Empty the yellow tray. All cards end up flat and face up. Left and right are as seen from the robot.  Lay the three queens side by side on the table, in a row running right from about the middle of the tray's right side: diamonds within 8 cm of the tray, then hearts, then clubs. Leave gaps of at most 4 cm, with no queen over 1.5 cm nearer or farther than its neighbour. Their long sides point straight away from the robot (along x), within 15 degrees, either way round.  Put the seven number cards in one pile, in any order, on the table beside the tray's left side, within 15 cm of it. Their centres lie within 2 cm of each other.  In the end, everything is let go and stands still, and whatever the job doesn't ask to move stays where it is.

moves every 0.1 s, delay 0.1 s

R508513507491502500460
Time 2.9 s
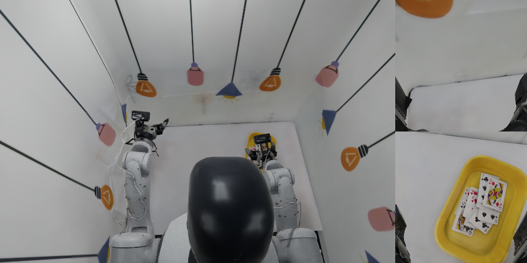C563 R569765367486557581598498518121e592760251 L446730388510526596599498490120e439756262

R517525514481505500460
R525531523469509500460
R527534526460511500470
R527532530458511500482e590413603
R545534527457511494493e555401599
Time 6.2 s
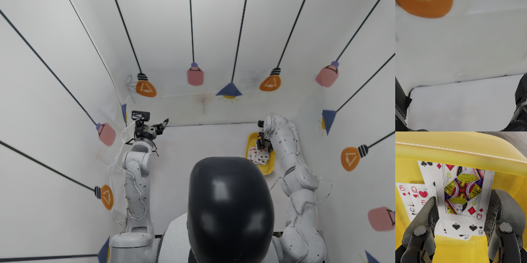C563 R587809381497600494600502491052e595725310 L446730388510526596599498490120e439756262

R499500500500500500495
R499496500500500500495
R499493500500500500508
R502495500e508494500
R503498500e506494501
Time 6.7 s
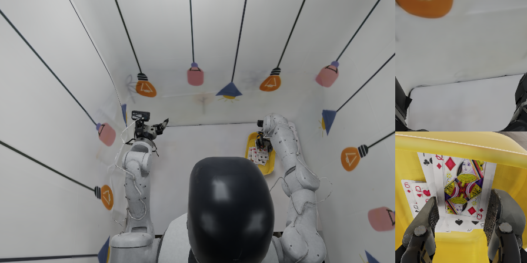C563 R586808381497600494600503491051e596724310 L446730388510526596599498490120e439756262

R505499500
R502499500
hold
R502500500
hold
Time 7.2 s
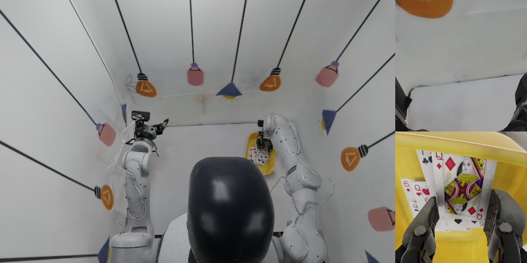C563 R587807381497600494600502490051e600722309 L446730388510526596599498490120e439756262

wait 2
R501486500
R501472500
R507461498502499500500
R512458493503498501500
R529471482505496501500
R540486473507494501500e556487462
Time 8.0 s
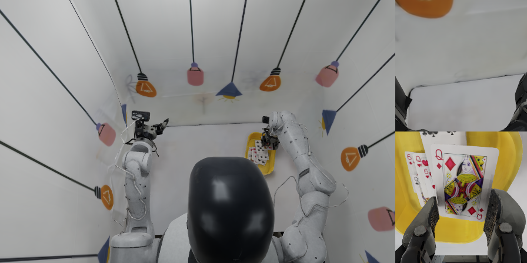C563 R593791378496600498600503493051e612719303 L446730388510526596599498490120e439756262

R549500465507494500500e556486453
R551505464508493499500
R537520472507494500500
R525533479505496500500
R509544487502497500500
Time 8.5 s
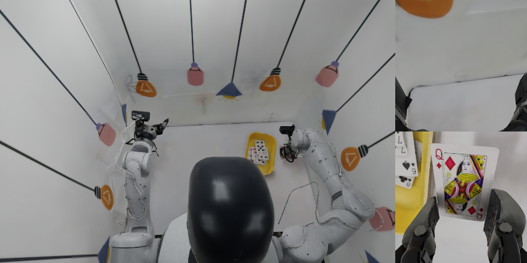C563 R613797364495599512600504504051e631716285 L446730388510526596599498490120e439756262

R503547493
R498538496
R498525497
R499512499
R499505499
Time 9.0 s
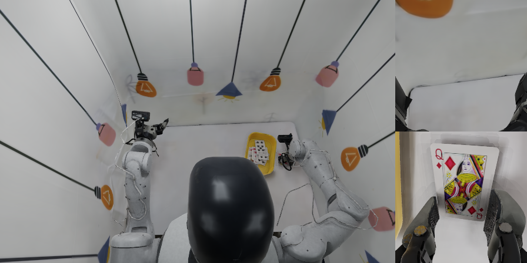C563 R614812363495599512600504504051e630720284 L446730388510526596599498490120e439756262

hold
hold
hold
hold
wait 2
R500500500500500500514
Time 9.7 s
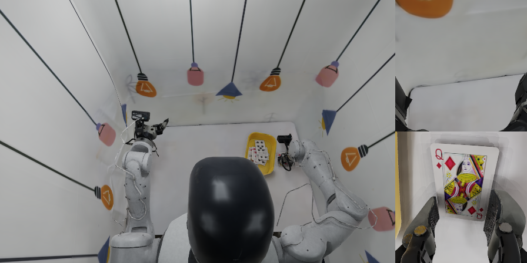C563 R614812363495599512600504505051e629720284 L446730388510526596599498490120e439756262

R500500500500500500508
hold
hold
hold
hold
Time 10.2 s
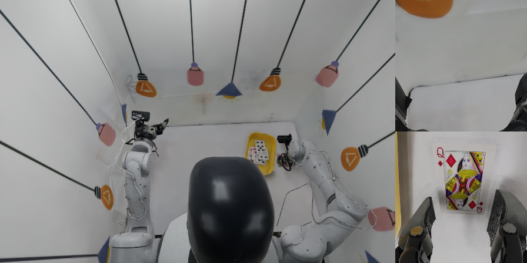C563 R614812362496599511600504505060e629720284 L446730388510526596599498490120e439756262

hold
R500497501
R501493502
R504492505
R507492507
R506495505
R501497503
hold
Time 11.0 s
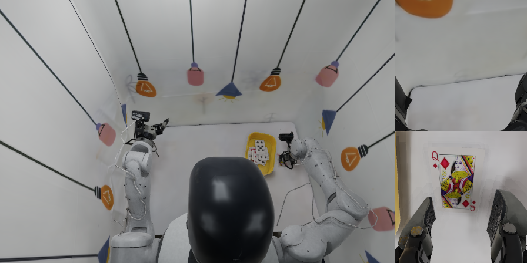C563 R615810364496599512600504505060e629720285 L446730388510526596599498490120e439756262

hold
hold
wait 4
R505502507499501497460
R511504514499501493460
R506506511500501494469
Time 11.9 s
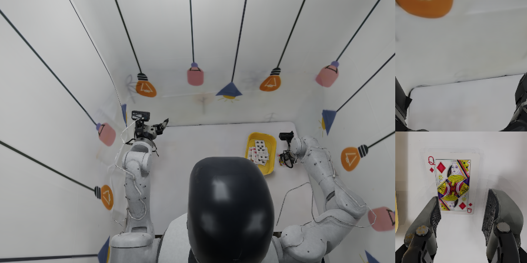C563 R618810367500599511600499504028e628720287 L446730388510526596599498490120e439756262

R501508504500501497488
R500506500
R500503499
hold
hold
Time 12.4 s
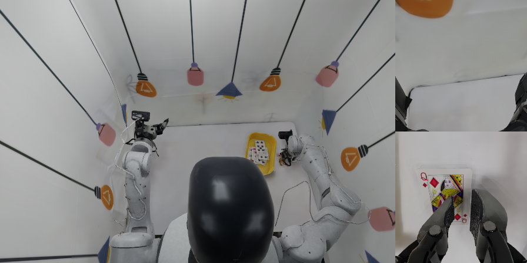C563 R618812368503599511600496503017e626721289 L446730388510526596599498490120e439756262

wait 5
R510500500500500499500
R520499500500499497500
R521500500500500497500
R515501501
R507501501
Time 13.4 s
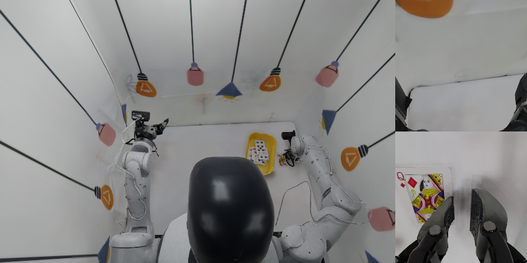C563 R624813368506599511600494504017e626721289 L446730388510526596599498490120e439756262

R503500501
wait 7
R499501500
R500502500
R500503500
R500503499
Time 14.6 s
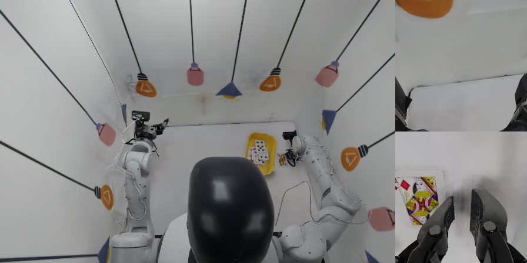C563 R625813368506599511600494504017e626721289 L446730388510526596599498490120e439756262

R499503499
R500500500
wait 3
R496500498
R492500497
R490500496
R491501495
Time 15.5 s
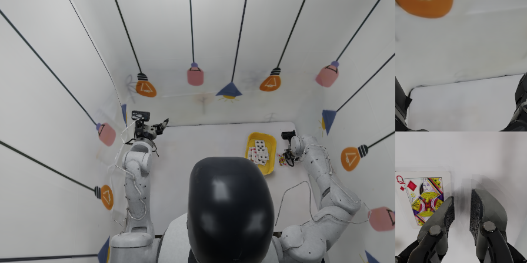C563 R622813368506599511600494504016e626721289 L446730388510526596599498490120e439756262

R492501495
R491500496
R491500496
R491500496
R495501496
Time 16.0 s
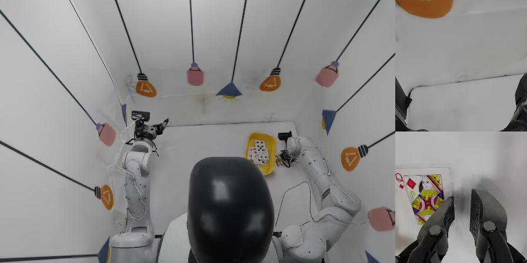C563 R617813367506599511600494504016e626721289 L446730388510526596599498490120e439756262

R499501497
R501500498
hold
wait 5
R501496500
R502492500
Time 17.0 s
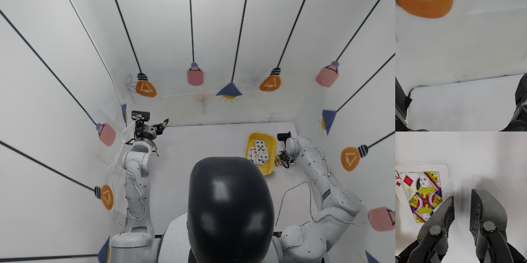C563 R617813366506599510600494504016e627721288 L446730388510526596599498490120e439756262

R502486501
R501481502
R500486503
R500494503
R499499501
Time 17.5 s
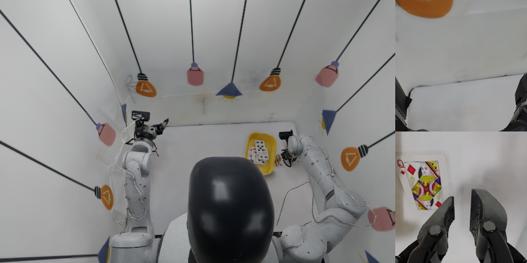C563 R618808366506599510600494504016e629719287 L446730388510526596599498490120e439756262

hold
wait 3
R500482501501500500540
R500464501500500500540
R491458508501500501531
R482463513501500501511
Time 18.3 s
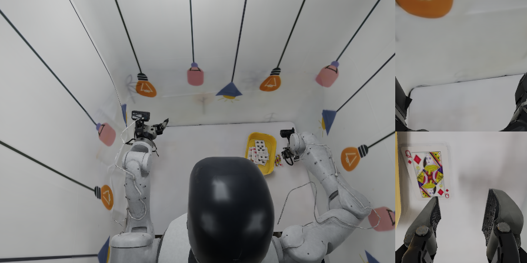C563 R616795367506599510600494503057e628717289 L446730388510526596599498490120e439756262

R464479520500500502500
R452492527499501504500
R441500530498501506500
R440502531498502506500
R450502526498502504500
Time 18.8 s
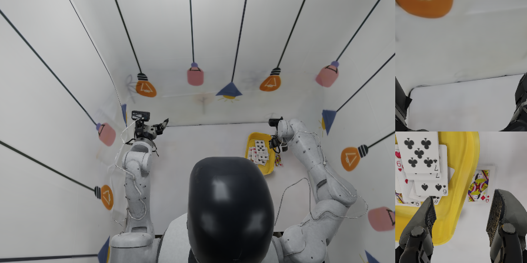C563 R594792379499600508600501501058e619717299 L446730388510526596599498490120e439756262

R462502520499501502500e470496525
R482502511e485494513
R495500504
hold
hold
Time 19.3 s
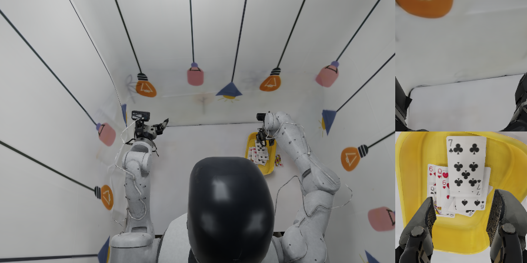C563 R584792384497600507600503500058e608717307 L446730388510526596599498490120e439756262

hold
R501513498496500500500
R501526495491501500500
R500534495491501500500
R499536497494501500500
R500528498
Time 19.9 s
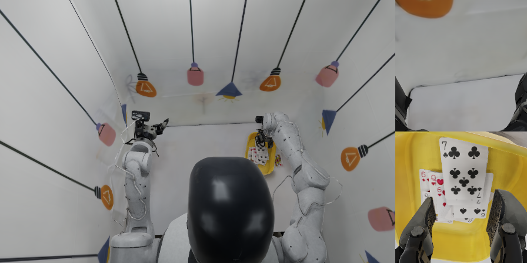C563 R585804384497600498600503499058e601719311 L446730388510526596599498490120e439756262

R499519497
R499511499
R499509498
R499505499
R499503499
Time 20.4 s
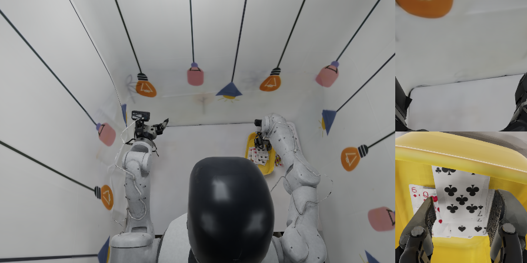C563 R585810383497600497600503498058e596721312 L446730388510526596599498490120e439756262

R498501499
R498501499
hold
hold
hold
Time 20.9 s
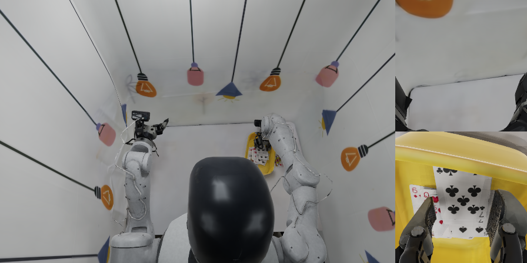C563 R584810383497600496600503498058e595721312 L446730388510526596599498490120e439756262

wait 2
R500500500500499500495
R500500500500499500495
R500500501500500500495
R500500501500500500495
R499499501501500500495
R499499501501500500495
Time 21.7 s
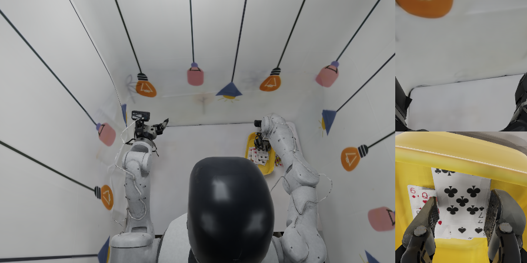C563 R584810383497600497600503499051e595721312 L446730388510526596599498490120e439756262

R501500500500500500495
R501501499500500500495
R499500500500500500508
hold
hold
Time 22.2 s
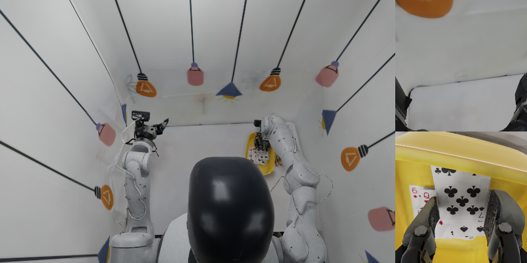C563 R584810383497600497600503498051e596721312 L446730388510526596599498490120e439756262

hold
hold
R500486500
R500473500
R496459500
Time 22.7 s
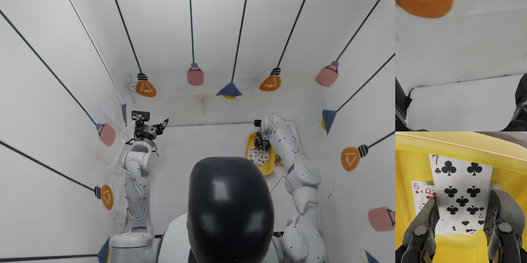C563 R584805382497600496600503498051e599720311 L446730388510526596599498490120e439756262

R491452498
R471464494504498500500
R456480489506498499500
R442494481505497499500e504498499
R439500479506497499500e497499502
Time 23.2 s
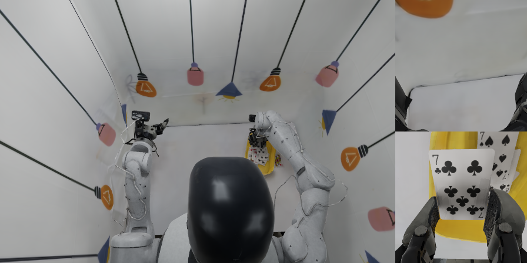C563 R567791378498600502600503498051e605717310 L446730388510526596599498490120e439756262

R441503479506496498500
R440504480506496499500
R455522484504497500500
R470537488503497500500
R489547492
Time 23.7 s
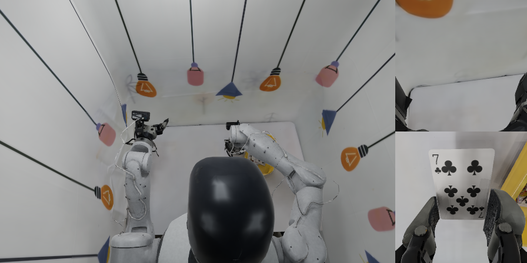C563 R542800371499599513600501503051e599722310 L446730388510526596599498490120e439756262

R496547495
R501535497
R501523498
R500510500
R501504499
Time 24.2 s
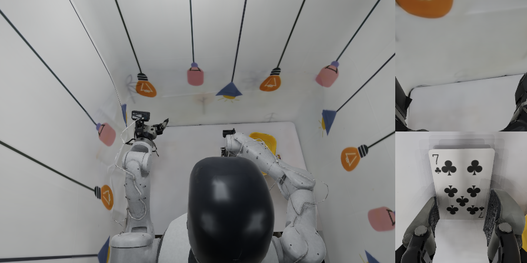C563 R542812370499599512600500503051e594728308 L446730388510526596599498490120e439756262

hold
hold
R500501500500500500514
R500501500500500500508
hold
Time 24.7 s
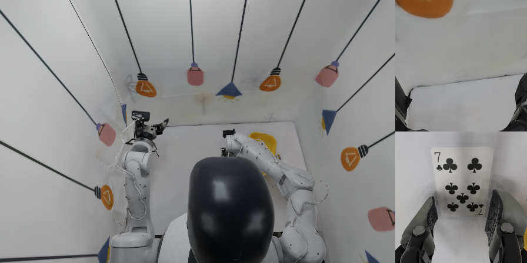C563 R542813370499599513600500503061e594729308 L446730388510526596599498490120e439756262

hold
hold
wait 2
R500483500
R500466499
R504452504
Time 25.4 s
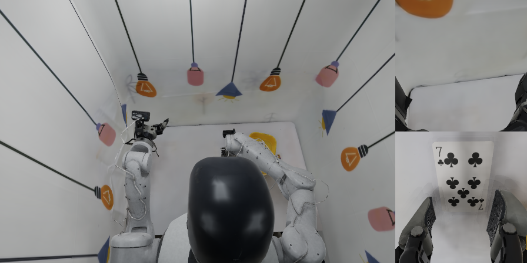C563 R541807369499599512600500503059e596726309 L446730388510526596599498490120e439756262

R509450505500500500500
R526463510498500500500
R539477513497500501500
R556492517495501500500
R564499520493501501500
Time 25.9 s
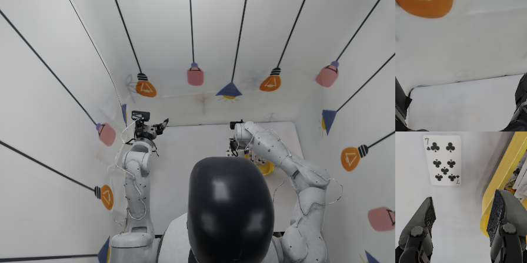C563 R555792374498600507600502505059e604717310 L446730388510526596599498490120e439756262

R566502520493502501500
R564501519494503500500
R550500514496502500500
R538500511498502500500
R518499506e499491504
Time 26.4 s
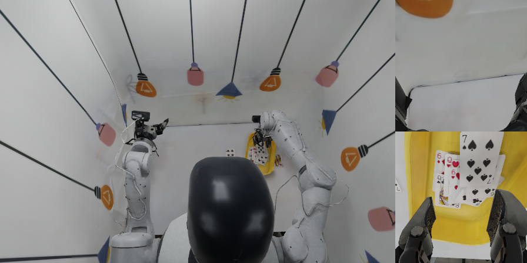C563 R583793381497600498600503504059e607714310 L446730388510526596599498490120e439756262

R506499502e499492503
R502498501
hold
hold
hold
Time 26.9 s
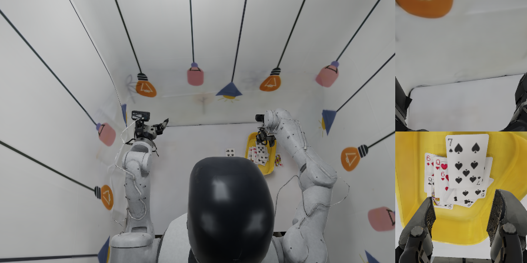C563 R584793382497600497600504503059e606713310 L446730388510526596599498490120e439756262

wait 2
R501512501501502507500
R502525502502503513500
R506535499501504510500
R504536497501503507500
R499527498500501504500
R499519498
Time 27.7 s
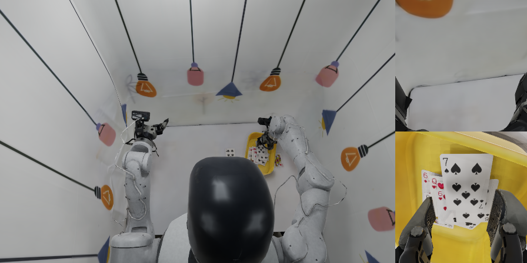C563 R585806382481598501598519500059e606718309 L446730388510526596599498490120e439756262

R498511500
R498509499
R500505499
R499502499
hold
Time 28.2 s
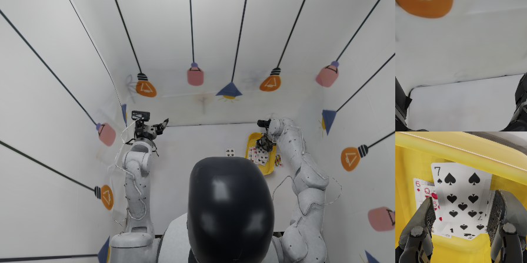C563 R585809382481598501598519500059e603720309 L446730388510526596599498490120e439756262

hold
R499502500
R499502500
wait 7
R500500500500500500495
R500500500500500500495
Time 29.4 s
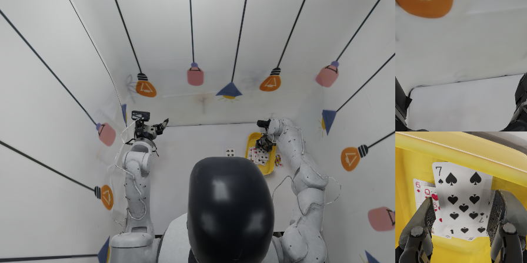C563 R584810382481598501598519500056e603720309 L446730388510526596599498490120e439756262

R500500500500500500495
R500500500500500500495
R500500500500500500495
R500500500500500500495
R500500500500500500495
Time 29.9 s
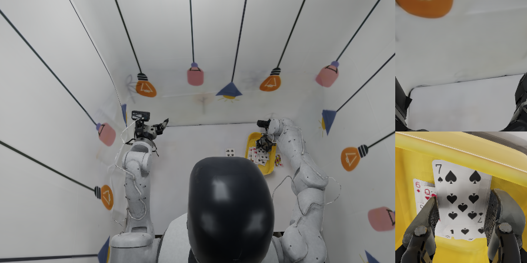C563 R584810382481598501598519500051e603720309 L446730388510526596599498490120e439756262

R500500500500500500495
R500500500500500500495
R500500500500500500508
hold
hold
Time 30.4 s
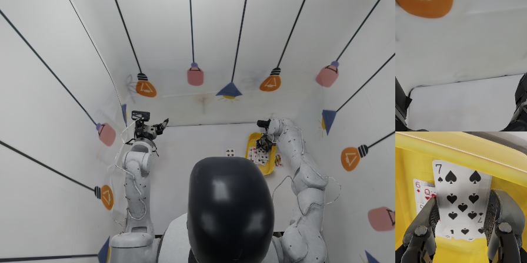C563 R584810382481598501598519500050e603720309 L446730388510526596599498490120e439756262

hold
R500486500
R500473500
R496458501
R490452499501500499500
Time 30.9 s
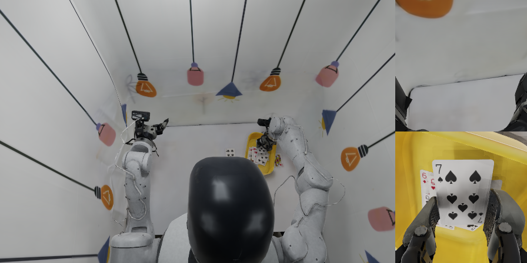C563 R583799382482598500598518499050e607717308 L446730388510526596599498490120e439756262

R471463495503499497500
R456478491503498495500
R442492485503497494500
R436497484504497492500
R435501483503496492500
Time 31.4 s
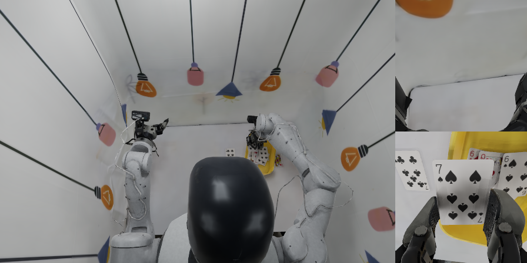C563 R559791376493600505600507500050e606715309 L446730388510526596599498490120e439756262

R437503484503497493500
R455518489503498494500
R468533492502497496500
R488544494
R496546496
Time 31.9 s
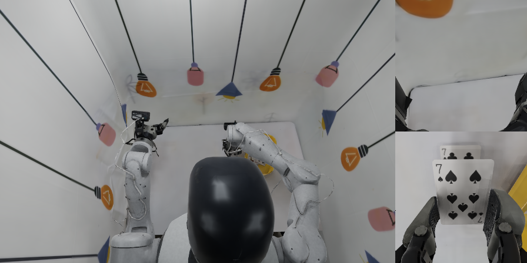C563 R541804373500600510600499504050e594720313 L446730388510526596599498490120e439756262

R502535497
R501523497
R500509500
R500503500
hold
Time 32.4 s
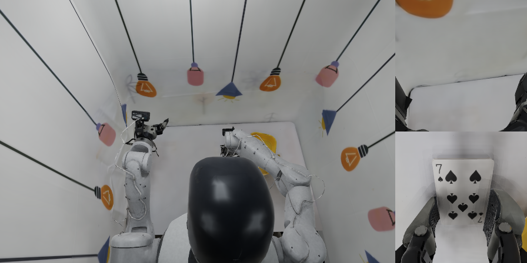C563 R542812373501600509600499504050e591725312 L446730388510526596599498490120e439756262

hold
R500499500500500500514
R500499500500500500509
hold
hold
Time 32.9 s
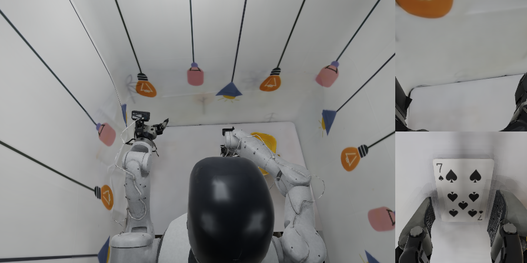C563 R542812373501600509600499504060e591724312 L446730388510526596599498490120e439756262

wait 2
R500483500
R500466500
R505453503
R510451504500500500500
R528465507499501501500
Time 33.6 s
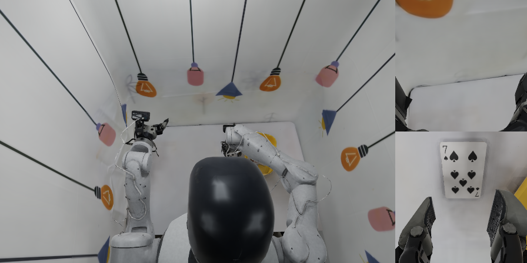C563 R543796372501600508600499503060e597719312 L446730388510526596599498490120e439756262

R543480509498501502500
R561494509496502502500
R566500511496503502500
R568503511496504502500
R565503510496503502500
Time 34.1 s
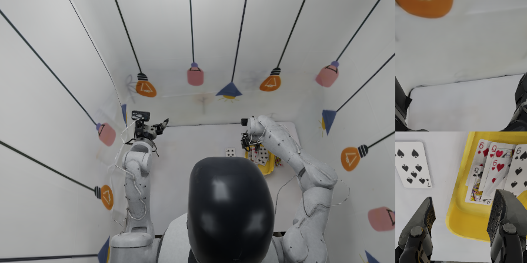C563 R570792377496600502600504502060e608713309 L446730388510526596599498490120e439756262

R552501508497502502500
R540501507498502501500
R519501504
R507500501e501495501
Re501495501
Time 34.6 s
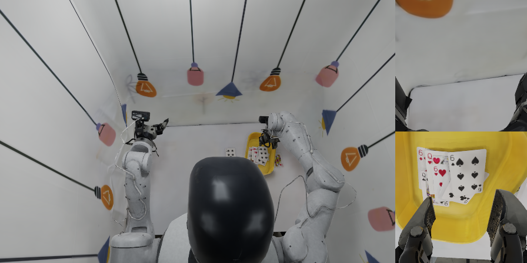C563 R586793379494600499600506500060e612712308 L446730388510526596599498490120e439756262

hold
hold
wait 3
R502514498497499498500
R503527497495498495500
R502536496495498495500
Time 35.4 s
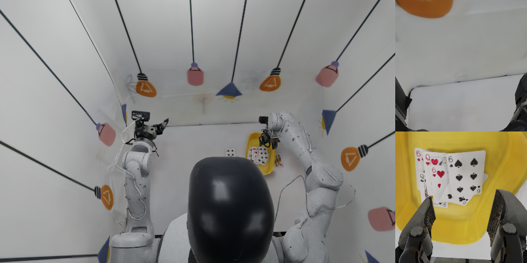C563 R588797379498600496600502501060e609712309 L446730388510526596599498490120e439756262

R500537497496498497500
R501528498
R500519499
R500511500
R499508499
